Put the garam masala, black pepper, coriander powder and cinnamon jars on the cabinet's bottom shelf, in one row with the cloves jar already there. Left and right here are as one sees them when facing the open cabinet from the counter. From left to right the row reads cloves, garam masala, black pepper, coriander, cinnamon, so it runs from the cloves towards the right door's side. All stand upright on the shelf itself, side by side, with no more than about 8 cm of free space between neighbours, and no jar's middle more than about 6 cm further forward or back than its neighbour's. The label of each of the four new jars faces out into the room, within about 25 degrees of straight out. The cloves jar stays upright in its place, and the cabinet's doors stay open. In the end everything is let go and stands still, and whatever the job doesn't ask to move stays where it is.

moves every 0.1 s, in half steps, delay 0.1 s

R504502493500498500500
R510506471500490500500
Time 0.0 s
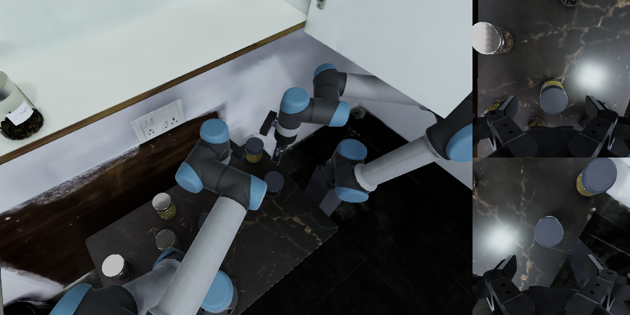C557 R542712388500600502544498590085 L488713356501600498571498430085

R525514440500478500500
R541524410500466500500
R561532390500456500500
R578536377498448500500
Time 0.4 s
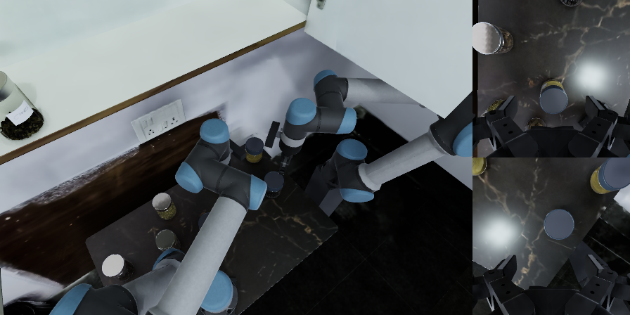C557 R548715374499600502527499596085 L488713356501600498571498430085

R597538373498442500500
R613540376498440498500
R627542387500440498500
R633542400500442498500
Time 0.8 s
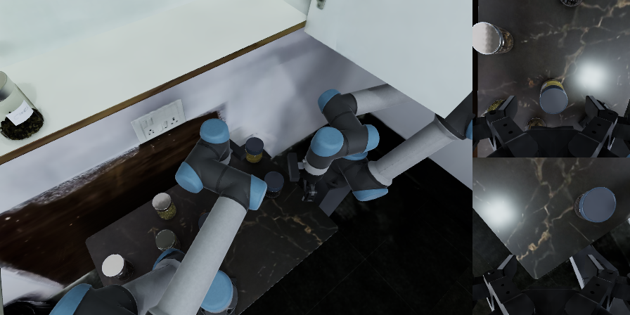C557 R566721351499600500490499600085 L488713356501600498571498430085

R633540419500444500500
R625536438500450500500
R609532457500458500500
R585526472500468500500
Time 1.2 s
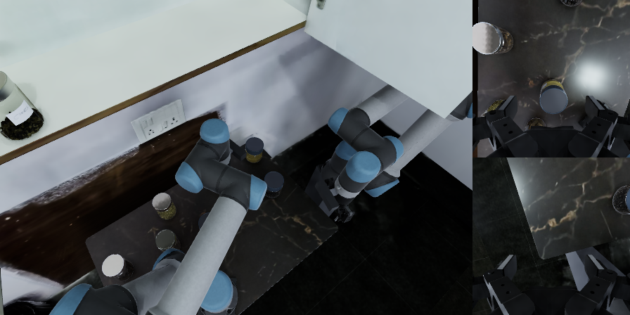C557 R588727338498600500459500591085 L488713356501600498571498430085

R554518486500480498500
R526510495500490498500
R510506500
R506504501
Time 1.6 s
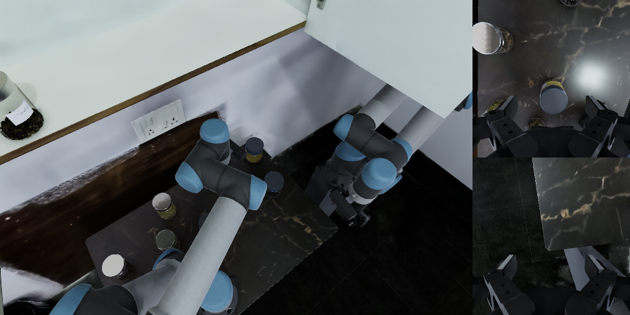C557 R595728336499600499451500587085 L488713356501600498571498430085

R504504503
R504504503
R504504503
R504504501
hold
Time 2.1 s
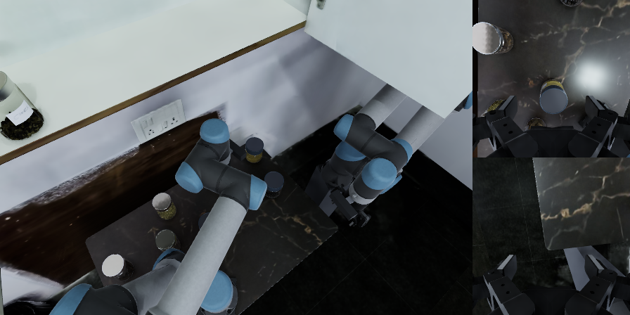C557 R595729337499600499451500587085 L488713356501600498571498430085

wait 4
L500502500500506500500
L500504500498514498500
L498506500499524496500
L498508500499530496500
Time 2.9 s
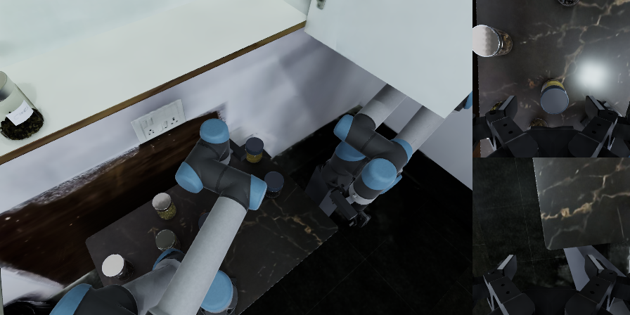C557 R595729337499600500451500587085 L488713357502600497566497425085

L498508498499536496500
L498510498497542493500
L498512498498546491500
L496514499500548492500
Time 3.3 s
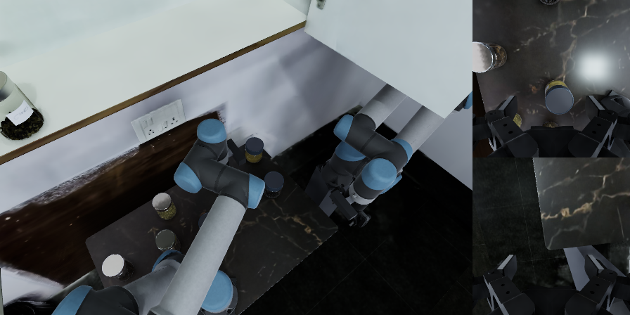C557 R595729337499600500451500587085 L487714356505600496544494411085

L496514499500550492500
L496514499500552492500
L498514498500554490500
L498514498502554490500
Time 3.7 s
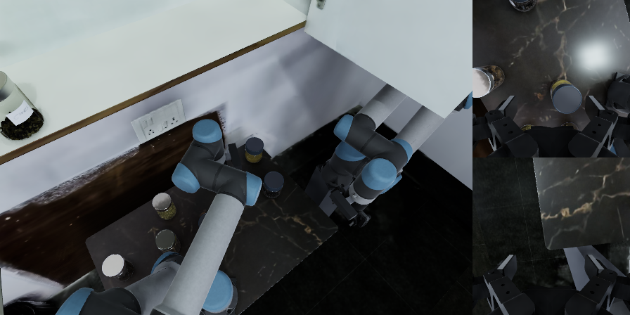C557 R595729337499600500451500587085 L487716356509599494513493401085

L496512497502554488500
L496512499502550490500
L496512499502548490500
L498512500504544491500
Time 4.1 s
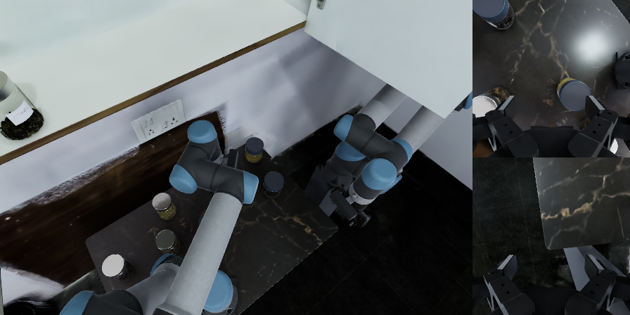C557 R595729337499600500451500587085 L487718356513599492480495402085

L498510498504540491500
L498510498504534493500
L498508500503526495500
L498508500501520496500
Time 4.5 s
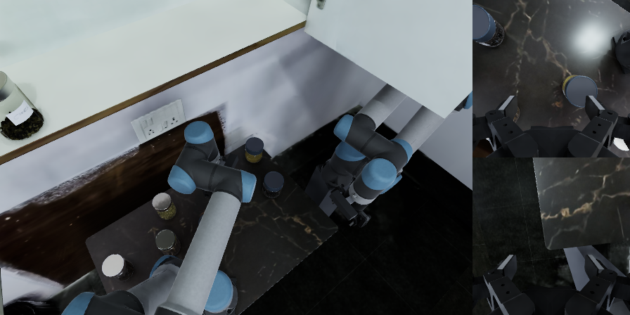C557 R595729337499600500451500587085 L486719356516598492458499409085

L498506500501512496500
L498504498500506498500
hold
hold
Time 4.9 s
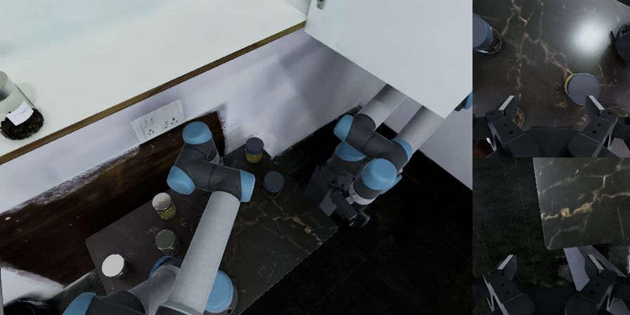C557 R595729337499600500451500587085 L486720356517598492453500411085

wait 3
L500504500498502500500
L498510502496508501500
L495522503491518502500
L493532505489528504500
L491540506485536503500
